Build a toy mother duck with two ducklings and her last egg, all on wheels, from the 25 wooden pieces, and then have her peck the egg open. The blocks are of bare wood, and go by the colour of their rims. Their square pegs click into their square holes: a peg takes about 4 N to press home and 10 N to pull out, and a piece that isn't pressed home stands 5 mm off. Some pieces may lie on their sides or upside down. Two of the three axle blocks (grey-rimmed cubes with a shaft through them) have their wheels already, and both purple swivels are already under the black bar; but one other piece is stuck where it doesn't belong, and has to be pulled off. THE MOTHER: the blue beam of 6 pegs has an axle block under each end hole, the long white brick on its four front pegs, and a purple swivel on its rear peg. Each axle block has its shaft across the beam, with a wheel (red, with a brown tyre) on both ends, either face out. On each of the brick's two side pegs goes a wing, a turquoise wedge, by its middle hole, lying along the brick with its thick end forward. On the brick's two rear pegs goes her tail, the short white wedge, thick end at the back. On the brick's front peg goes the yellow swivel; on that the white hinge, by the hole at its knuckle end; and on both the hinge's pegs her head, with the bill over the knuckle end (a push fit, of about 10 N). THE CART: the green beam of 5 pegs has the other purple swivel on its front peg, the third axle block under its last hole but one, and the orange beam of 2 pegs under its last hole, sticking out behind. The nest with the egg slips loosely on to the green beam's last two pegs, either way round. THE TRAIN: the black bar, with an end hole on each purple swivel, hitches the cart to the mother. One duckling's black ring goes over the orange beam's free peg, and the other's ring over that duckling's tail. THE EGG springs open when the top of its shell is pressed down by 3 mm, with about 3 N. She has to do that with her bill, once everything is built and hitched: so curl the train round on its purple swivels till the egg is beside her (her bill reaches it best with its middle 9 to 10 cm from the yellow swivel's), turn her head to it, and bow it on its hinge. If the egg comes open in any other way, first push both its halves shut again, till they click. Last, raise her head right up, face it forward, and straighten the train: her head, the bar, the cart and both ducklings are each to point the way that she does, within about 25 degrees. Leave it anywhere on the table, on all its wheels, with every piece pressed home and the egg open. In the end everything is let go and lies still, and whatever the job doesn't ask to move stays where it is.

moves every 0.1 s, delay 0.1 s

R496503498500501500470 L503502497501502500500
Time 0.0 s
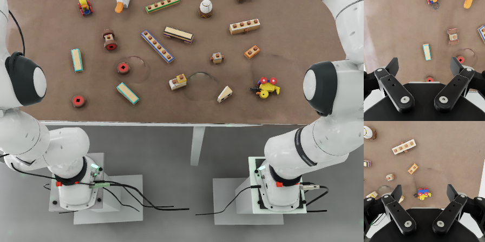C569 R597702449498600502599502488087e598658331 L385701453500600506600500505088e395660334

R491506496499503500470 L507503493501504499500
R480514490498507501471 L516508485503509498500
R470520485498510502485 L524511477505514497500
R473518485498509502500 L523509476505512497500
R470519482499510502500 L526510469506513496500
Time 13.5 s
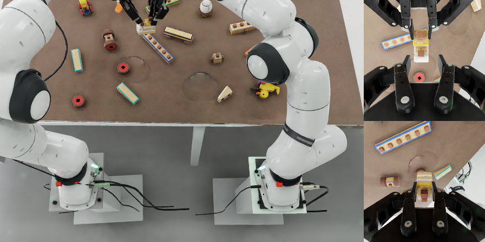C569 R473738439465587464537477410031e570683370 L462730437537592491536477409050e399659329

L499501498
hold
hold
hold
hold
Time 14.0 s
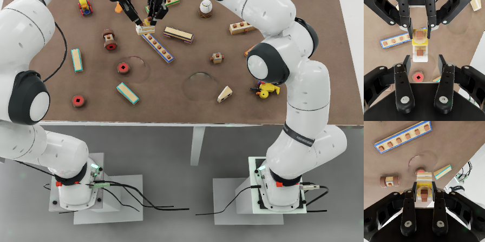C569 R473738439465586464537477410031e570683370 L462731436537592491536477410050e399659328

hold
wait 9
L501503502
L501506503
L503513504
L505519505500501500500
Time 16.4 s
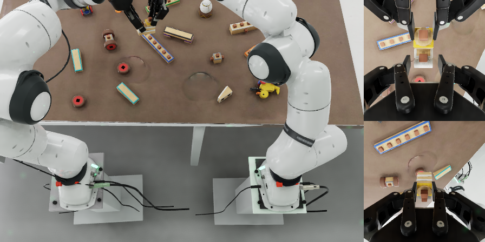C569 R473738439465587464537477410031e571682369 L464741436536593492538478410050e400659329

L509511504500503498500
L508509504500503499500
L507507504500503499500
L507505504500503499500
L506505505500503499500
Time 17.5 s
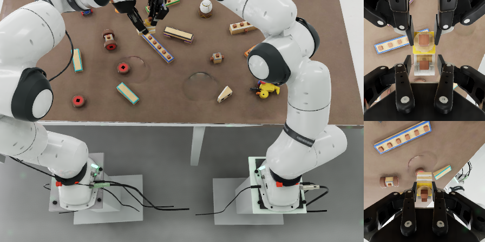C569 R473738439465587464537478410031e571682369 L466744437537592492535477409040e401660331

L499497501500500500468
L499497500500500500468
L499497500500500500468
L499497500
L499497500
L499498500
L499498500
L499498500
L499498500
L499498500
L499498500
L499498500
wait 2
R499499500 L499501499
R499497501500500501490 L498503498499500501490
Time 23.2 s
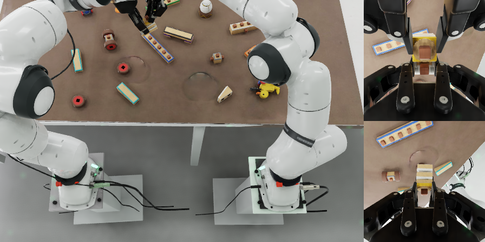C569 R471734439462586465537480409031e571682369 L467746436537592489534476409032e401660333

R507458519506505505490 L480554471491503508490
R508458520506505505490 L480553472491503508490
R508458520506505505490 L479552472491503508490
R508458520506505505490 L479552472491503508490
R508458520506505505490 L479552472491503508490
R508458520506505505490 L479552472491503508490
R508458520506505505490 L479552472491503508490
R508462518505504504490 L481547475492503508490
R507466516505504504490 L484541478493503507490
R506471514504503503490 L486536481494502506490
R505475512503503503490 L488531484495502505490
R504479510503502502490 L490526486496502504490
R504483508502502502490 L492521489497501503490
R503487506 L494516492497501502490
R502491504501501501490 L496510495498501502490
R501495502 L498505498499500501490
R500500500500500500490 L500500501500500500490
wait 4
L500501501500500500521
L500501501500500500521
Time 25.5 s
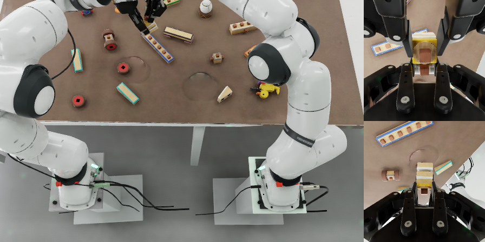C569 R471734439462586465537480409031e570682369 L467746436537592489534475409032e401660334

L500501501500500500521
L500503500500500500513
R501498502 L500507497
R501498502 L499508495
R501498502 L499508496
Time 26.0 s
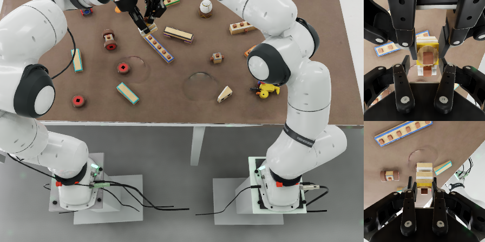C569 R470735438462586465538480410031e570682369 L468745438537592490534476409053e401660334

R501498502 L499506496
R501497502 L500503496
R500497501 L500501497
R500497501
R501498501500500502490 L501499499501499499500
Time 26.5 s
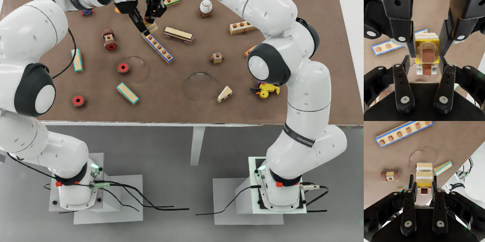C569 R471735439462586465538480410031e571682369 L467747437537592488534475409053e401660334

R502498502500500503490 L502499500502498498500
R505500503500499507490 L504499501505496495500
R507503503499499509490 L505500503507494494500
R512507502498499513490 L505500502510492491500
R515509501498498515490 L505499501512491490500
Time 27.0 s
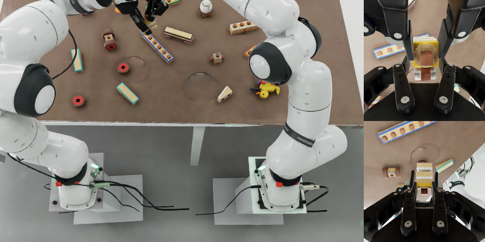C569 R471734441457583464540482410031e572682369 L469748439542590492536476410053e401660334

R517511500498498517490 L506499500514490489500
R518511498497498518490 L506499499515490488500
R518511497497498519490 L508499498517490487500
R518512497497498520490 L509499498518490487500
R517512497497498521490 L508499498519491488500
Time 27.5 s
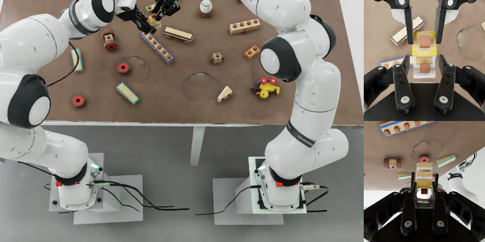C569 R477737444439569460546490412031e580679370 L474749442557581513543483411053e400659327

R515511497497498520490 L508498498518492489500
R510508495498498514490 L505497497513495493500
R507507495499499512490 L504496497512496494500
R503505495498498511490 L504493499511497494500
R502505495498498511490 L505493500511497494500
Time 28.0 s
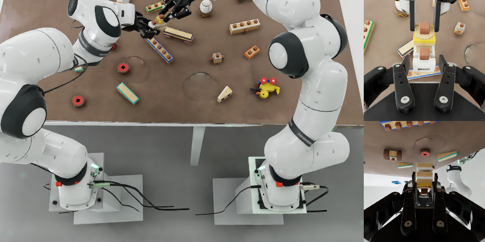C569 R483740446427553457550499413031e586679371 L477751443565569532550493413053e399659323

R501505496498499508490 L504493499508498496500
R502505496497498508490 L504493499508498496500
R502505497497498509490 L504493501508499495500
R502504496497498509490 L504494501508499496500
R502504496497498508490 L504495500507499497500
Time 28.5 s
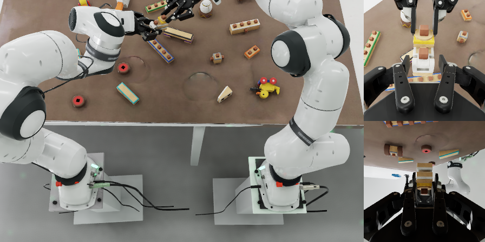C569 R485742446423546457550503414031e588679372 L479750443568561540552498414053e399659323

R502503496497498508490 L504496501506499497500
R500502495497498506490 L503496501504500498500
R498501494497498504490 L502496501
R497500493498498503490 L501496501
R497499493498498502490 L502496501
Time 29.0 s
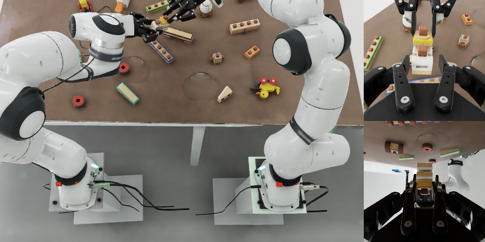C569 R486743447420542456550506414031e589680373 L479750444570557544552501415053e399659323

R497499493498498502490 L503496500
R498500495498498502490 L503496500
R499501497 L502496501
L501497501
L500497502
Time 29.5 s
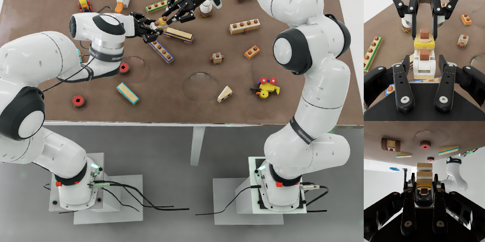C569 R485743445420539454552505415031e590681374 L480750443570557543552501415053e399659323

L500497502
L500498501
hold
hold
hold
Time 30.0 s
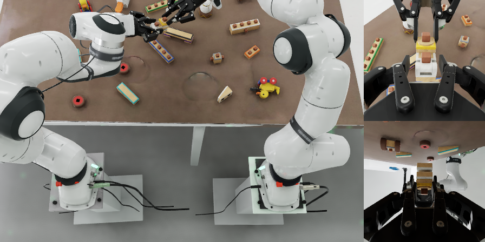C569 R485743445420539454552505415031e590681374 L480749444570556544552502415053e399659323

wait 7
L501501501
L503502501501500501500
L505504503
L507505504501501502500
L510507505
L510508506
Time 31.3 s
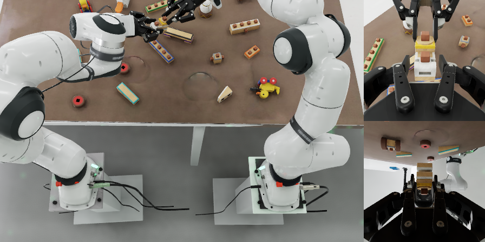C569 R485742445420539454552505415031e590681374 L480749444570556545552503415053e399659323

L511510508
L511512509
L510511509
L508510508
L507509507
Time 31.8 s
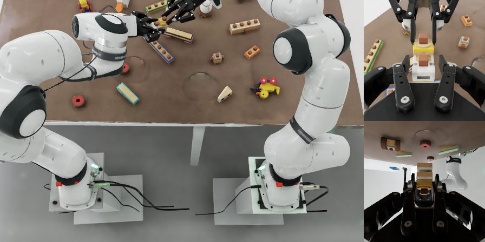C569 R485742445420539454552505415031e590681374 L482750444570556544552503414053e400659324

L506508506
L506508506
L505507505
L504505505
L502503503
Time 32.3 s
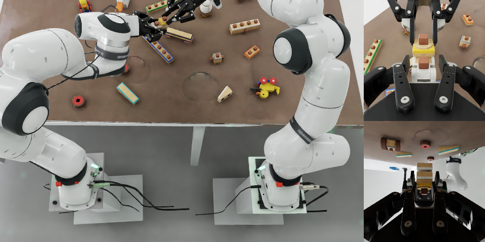C569 R485743445420539454552505415031e590681374 L483751445570557544552503414053e401659326

L500500502500500500460
L499499500501500500460
L498498499501500500460
L498498499501500500466
L498498498500500500466
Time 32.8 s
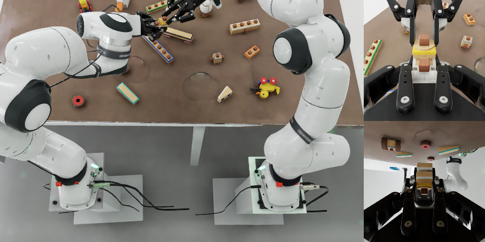C569 R485743445420539454552505415031e590681374 L484752446569557544552504414034e402659328

L498498498500500500466
L498498498
L498498498
L498498498
L498498498
L498498498
L498498498
L498498498
L498498498
L498498498
L498499498
L498499499
hold
R502501501
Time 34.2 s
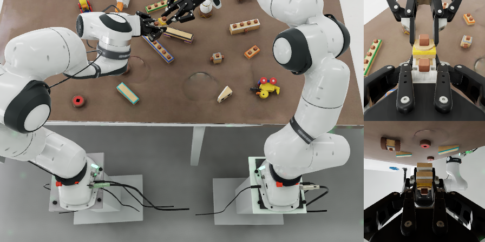C569 R485742445420539454552505415031e589681374 L483752446569557544552504414034e402659328

R502501501
R502501501
R502501501
R502501501
R502501501
R502501501
R502501501
R502501501
R502501501
R502501501
R502501501
R502501501500501500519
R502501501500501500519
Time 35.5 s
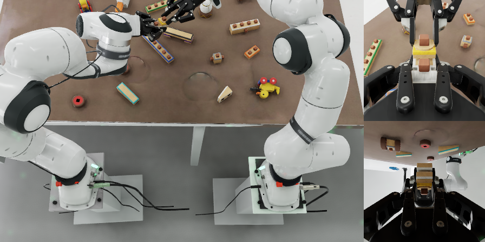C569 R485742445420539454552505415031e590681374 L483752446569557544552504414034e402659327

R502501501500501500519
R502501501500500500515
R498500498 L504502497
R495499495 L507503495
R494500495 L507503496
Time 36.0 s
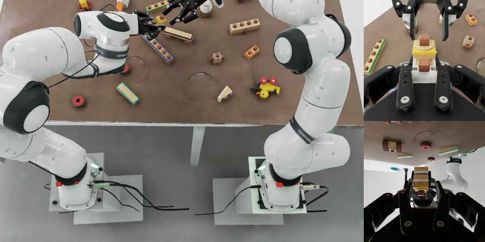C569 R487743446420539454551505414049e590681374 L482751447569557545553504415034e401659327

R495500496 L507502497
R496500498 L505502498
R498500499 L503502500
L501502501
L500501502
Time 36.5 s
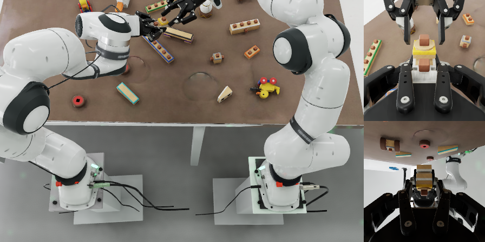C569 R485743445421539453552505415049e590681374 L483751445569557544551504414034e401659327

R500500502502501498500 L500501502
R500500502502501497500 L500501502
R500500501505501493500 L500501502
R499499501507501489500 L500501502
R498497501509502485500 L500501502
R498495500511503482500 L500501502
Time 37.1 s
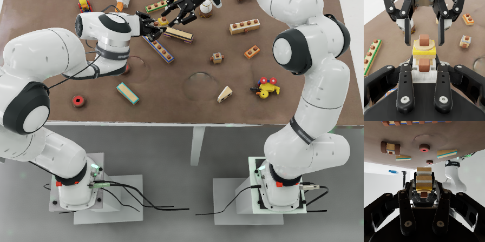C569 R485744445423545454553505415049e589680373 L483751445569557544551504414034e401659327

R498494501512503479500 L500501502
R500494501513503477500 L500501502
R501494501514503477500 L500501502
R500494503514504477500 L500501502
R500494504513504479500 L500501502
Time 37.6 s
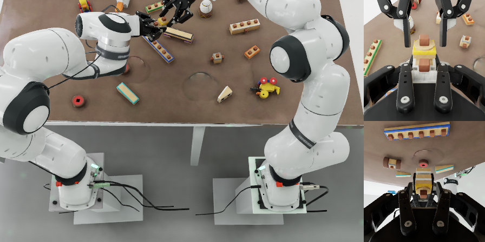C569 R484743444438569464554504416049e584675366 L483751445569557544551504414034e401659327

R501495505513504480500 L500501502
R501495505511503482500 L501501502
R501495506510503484500 L501501502
R501495506508503488500
R501496506506503491500
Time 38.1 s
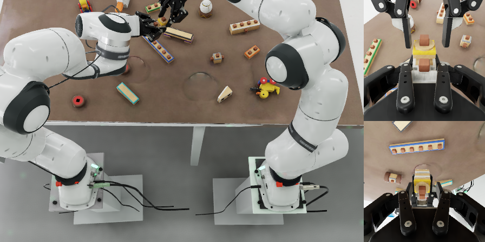C569 R484743443456587476554503416049e580672361 L483752445569557544552503414034e401659327

R502496506504503495500
R502497506502503497500
R502496506501503498500
R502496506501503499500
R501496505
